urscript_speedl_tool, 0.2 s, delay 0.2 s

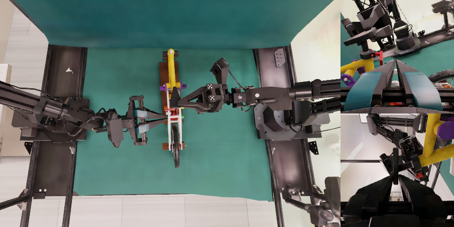R 39 481 138, -99 -2 -12, -2 100 0, 8. L -9 537 107, 100 -1 7, 6 39 -92, 0. Camera 793, 2 97 22, 100 -2 0

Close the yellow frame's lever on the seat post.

speedl(in_tool([0.002, 0.007, -0.003, 0.00, 0.00, 0.00]), a=5) # right
rq_move(255) # right
speedl(in_tool([0.000, 0.000, 0.000, 0.00, 0.00, 0.00]), a=5) # left
rq_move(255) # left
